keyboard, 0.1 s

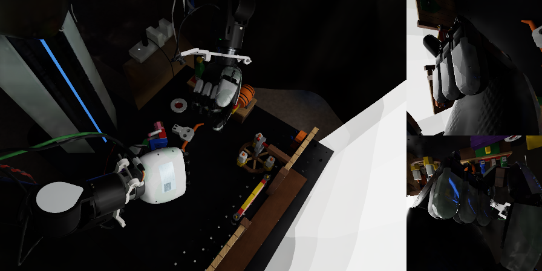R -108 533 253, -15 35 93, -96 -27 -6, 9, tips 39 88 67, 39 54 72, 24 75 5, 40 72 -8, 55 71 -20. L 31 462 299, 12 -28 -95, -12 95 -29, 42, tips 16 -106 82, 17 -38 84, 14 -73 18, 31 -74 7, 48 -74 -3. Camera 665, 0 88 48, 100 0 0

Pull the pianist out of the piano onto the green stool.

R> a2 f1 s1 x9 L> a9 f5 s2 e3 l3 z5
